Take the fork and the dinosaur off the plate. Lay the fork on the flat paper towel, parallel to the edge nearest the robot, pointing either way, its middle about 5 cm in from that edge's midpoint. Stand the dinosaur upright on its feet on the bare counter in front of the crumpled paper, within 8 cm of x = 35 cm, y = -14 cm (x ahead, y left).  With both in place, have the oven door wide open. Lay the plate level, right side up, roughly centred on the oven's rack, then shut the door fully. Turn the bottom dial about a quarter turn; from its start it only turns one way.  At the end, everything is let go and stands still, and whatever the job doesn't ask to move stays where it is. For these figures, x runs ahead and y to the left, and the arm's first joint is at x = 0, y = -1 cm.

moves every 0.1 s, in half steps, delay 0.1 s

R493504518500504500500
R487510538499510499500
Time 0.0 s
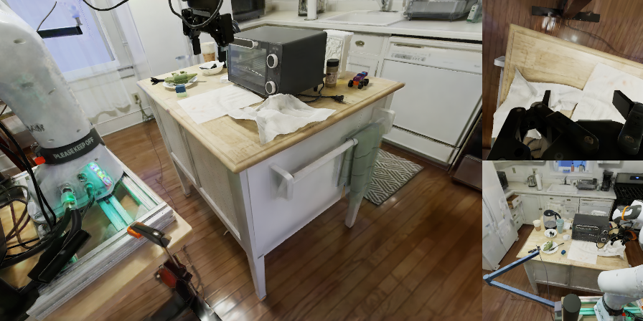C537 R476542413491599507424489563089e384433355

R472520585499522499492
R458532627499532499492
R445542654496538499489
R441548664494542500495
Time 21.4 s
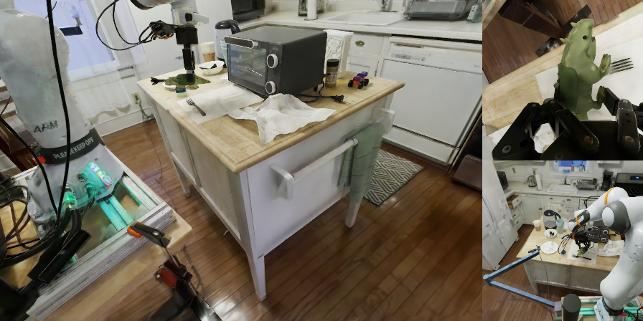C537 R450570459494593464486535593065e407438397

R593500359452506486490
R596504361452506486490
R599506364452506486490
R600508363450506484490
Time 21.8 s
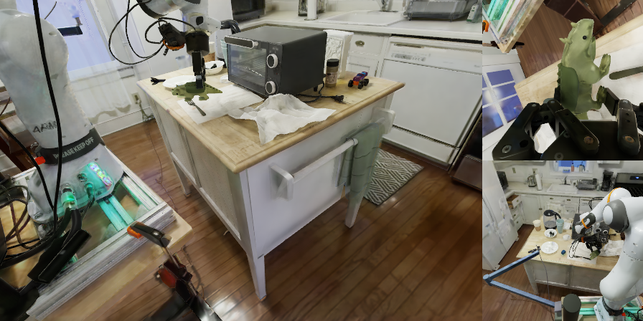C537 R463571434497582443489557582065e411440398

R602508364450506484490
R599512370452504483490
R596514378453504484490
R574532421466502486490
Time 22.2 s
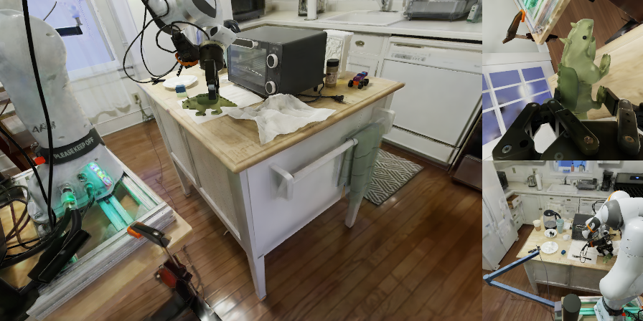C537 R475574411500566425493575566065e416443402

R554548460477502489490
R538548496487502490490
R535542516493500490490
R535524521496498490490
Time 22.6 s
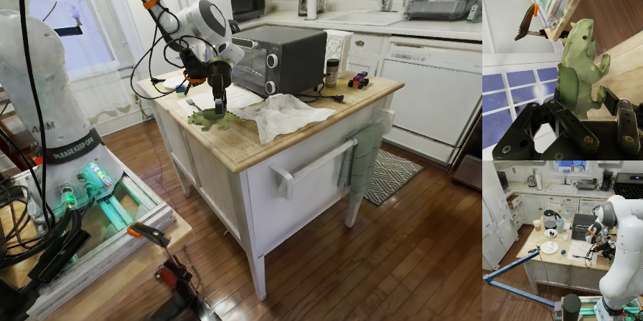C537 R478581404499559419495580559065e421448407

R534510523499498490490
R533500524500498489490
R531494523500498489490
R531494523500498489490
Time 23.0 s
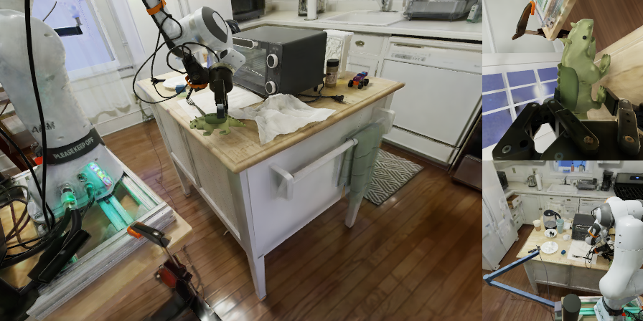C537 R478583404499559419495581559065e422450410

R530494521499498490490
R524496518499500493490
R516498513
R508500506
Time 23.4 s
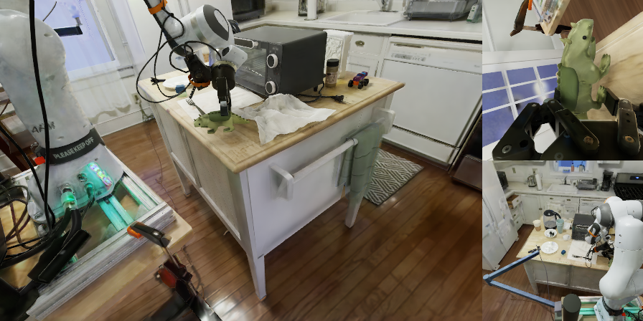C537 R482583406502559420498580559065e422450410

hold
R499496496
R496494496
R496494496
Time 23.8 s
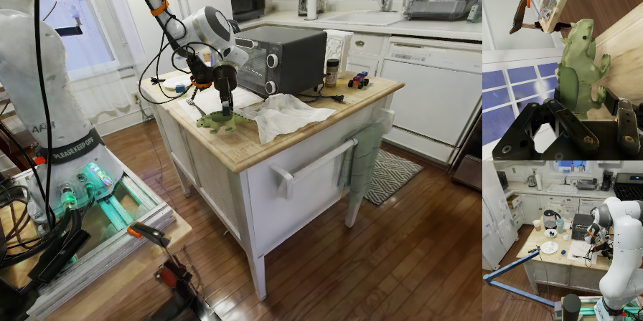C537 R482583407503558419498581558065e423451412

R496494499
R496496499
R497496500
hold
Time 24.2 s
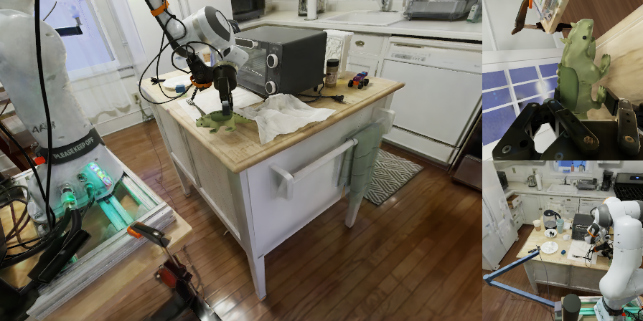C537 R482583406502558418498582558065e423451412

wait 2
R497502500
R497508500
R497516500
R497526500
R497530500
R497534500
R497530503
R499526504
R500522506504500499520
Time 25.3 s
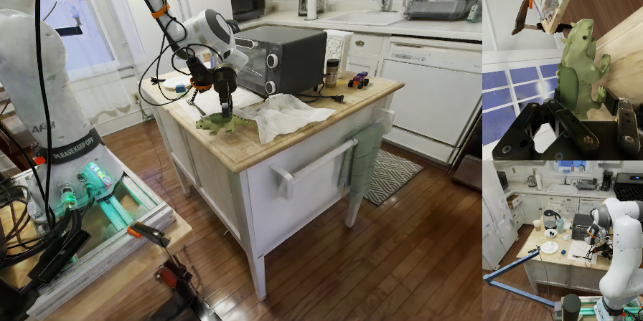C537 R482584406502557418498582557065e423452413

R501520507504500499520
R500520506504500499520
R499518504503500500512
R499514501
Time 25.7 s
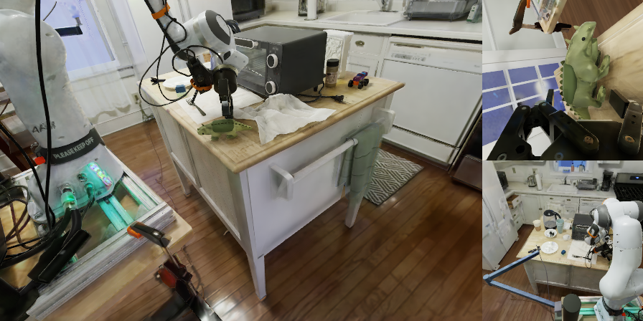C537 R482586406503558418498582558084e423452413

R499510501
R497504500
hold
hold
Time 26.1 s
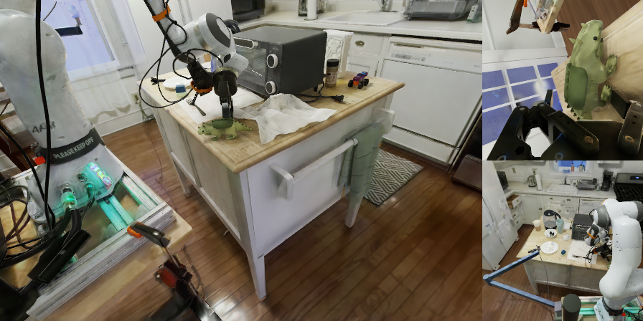C537 R482587406503558419498581558084e424453414

hold
hold
hold
R499488510
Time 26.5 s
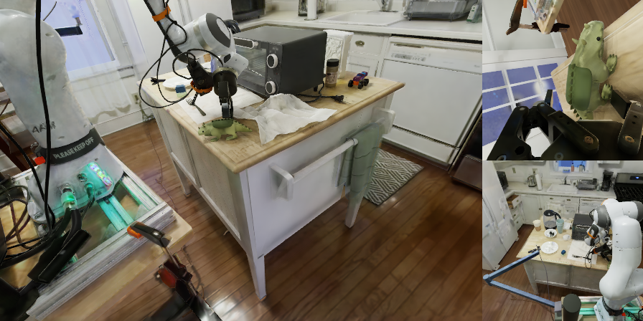C537 R482587406502558419498581558084e424453414

R499480518
R499456538
R496434552
R490398555503486511500
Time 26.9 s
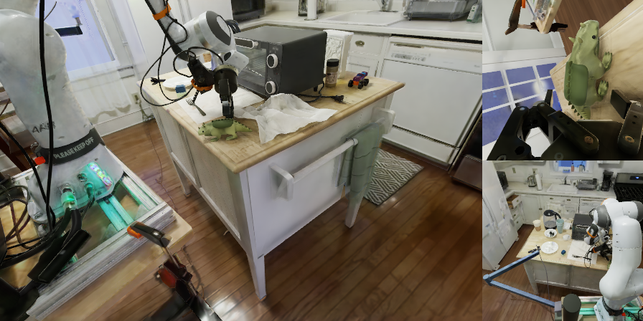C537 R482585410502559419499581559084e422452413

R484370555508470520500
R480352551513452533500
R477340548516440538500
R483346551513424541488
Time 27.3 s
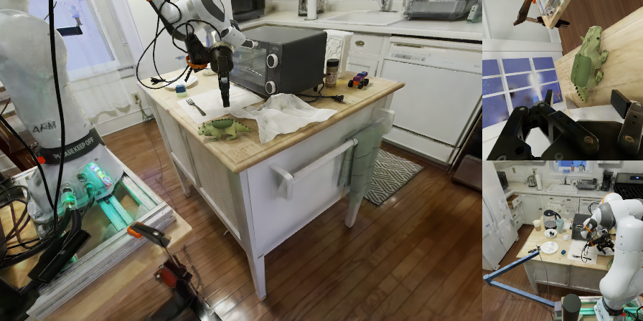C537 R481568422508565424480576562084e416445405

R487358555511412542488
R490372564509402542482
R494384571506398542491
R503396582506396540483
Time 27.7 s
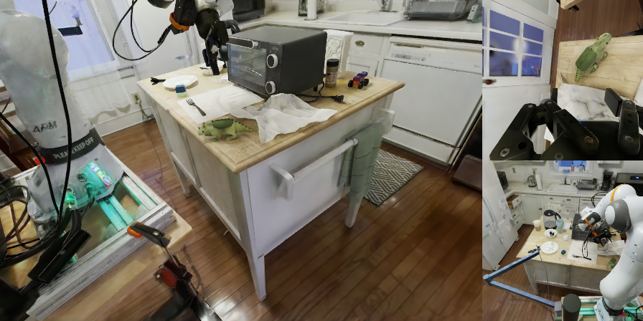C537 R480548434523574437440562550063e407437392

R511406593504396538491
R524420609500396531487
R537432624496396524494
R550444646492396517490
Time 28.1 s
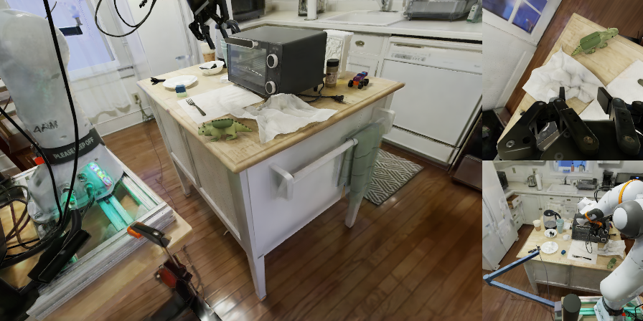C537 R482535450537582456413547515047e402434385

R557454661489398514494
R561462665486402511489
R564470668486404508494
R558480637486422506494
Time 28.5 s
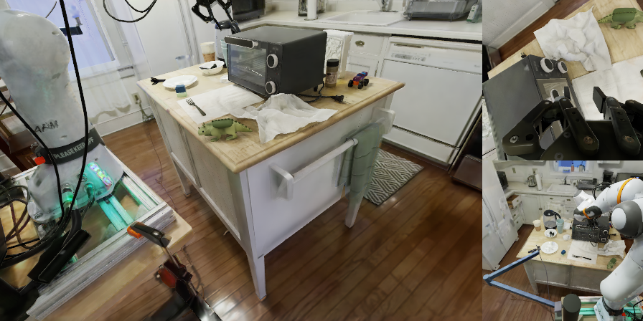C537 R488528473547585476413540471035e403435388

R547488606487440501500
R534494565489464500500
R523498537492478500500
R517500520493486499500
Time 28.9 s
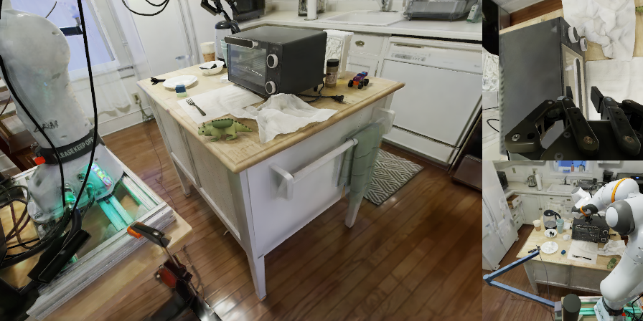C537 R492526485550585483421538452033e405437393

R513502513496490499500
R511502508496492499500
R510502507496492499500
R510502507497494497500
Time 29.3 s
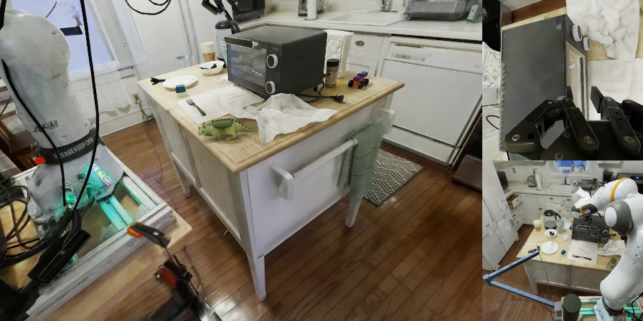C537 R493526486551585484422537449033e406437394

R508502506
R507500501
R506500500
hold
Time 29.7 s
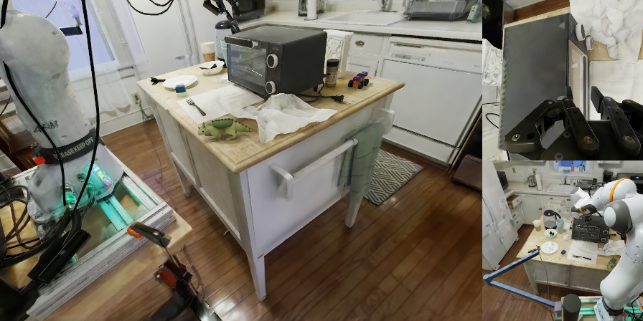C537 R494526487552584484424537447033e406437395

hold
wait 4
R496512507497500506500
R494524514493502513500
R490552530484504524500
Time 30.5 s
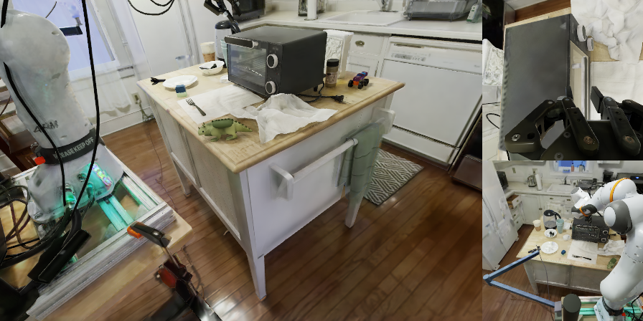C537 R494527487552584484424537447033e407439397

R484576544476506535500
R487588544477506534500
R490592541482504527500
R493588527489504517500
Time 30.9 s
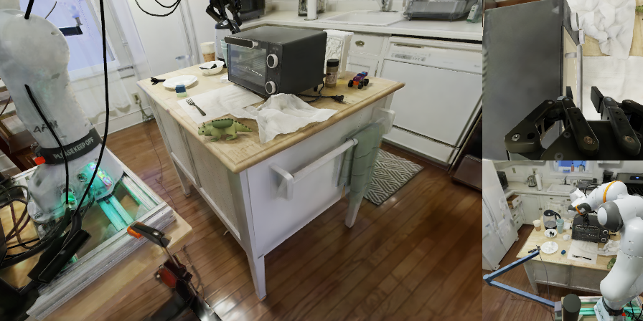C537 R493538492540588475419521445033e411443406

R489578511494504511500
R460556486506504497500
R435536469516504484500
R411530448524504470491
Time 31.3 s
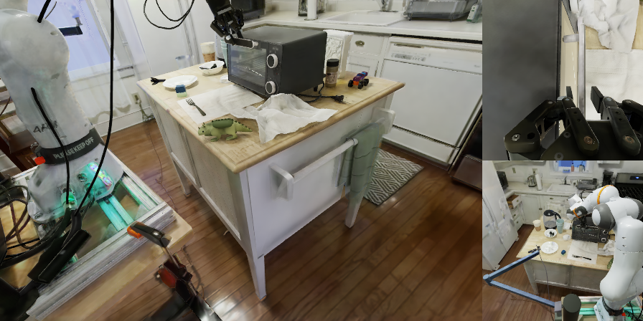C537 R492549494540588475419521445033e413446410

R391528428527504462490
R381534418530504459493
R380544411533504459500
R390558412534504460500
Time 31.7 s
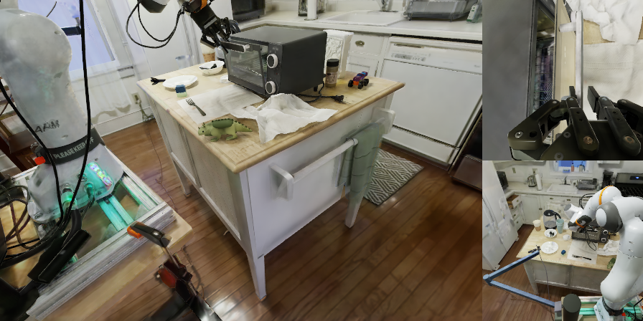C537 R480554488559580486427545448024e407441403

R401566415535504462500
R415574424535504462500
R426578435537504460500
R439580448535504459500
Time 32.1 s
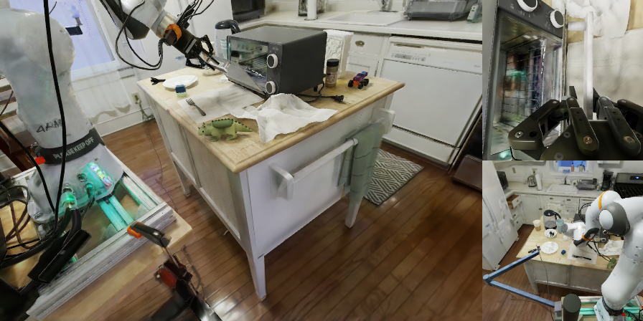C537 R467567479574567498439566456024e402439401

R452582458534504458500
R467572470530506462500
R479562482527504465500
R492540492520504472500
